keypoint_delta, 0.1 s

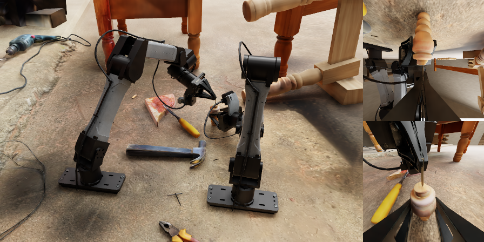R 123 636 972, -64 20 74, 75 0 66, 42. L 109 567 982, 79 42 -45, 49 1 87, 1. Camera 697, -1 57 82, 100 1 0

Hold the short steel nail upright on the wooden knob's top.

R499502500533501528470501472 L500500501498497494502497502
